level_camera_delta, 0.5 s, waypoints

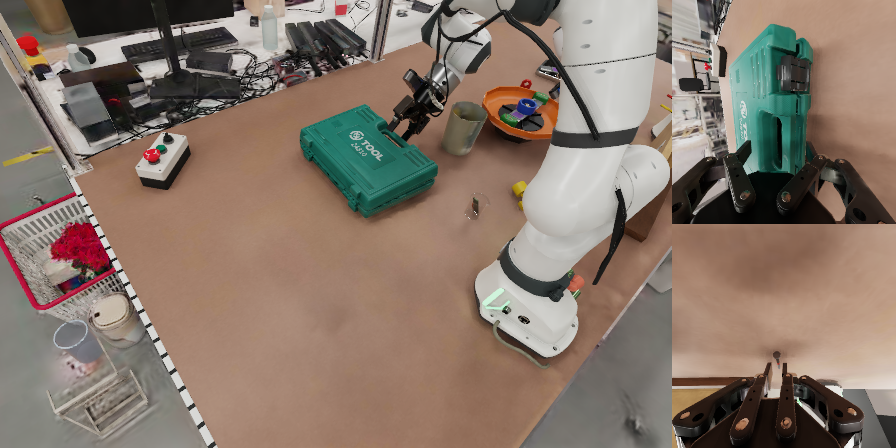R 988 732 1161, 54 69 -48, 66 0 75, 20. L 228 676 913, -57 72 -40, 59 70 40, 88. Camera 757, 6 76 64, 100 -8 0

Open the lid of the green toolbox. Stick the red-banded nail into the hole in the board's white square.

R500510500500500500501 L500501501500500500500
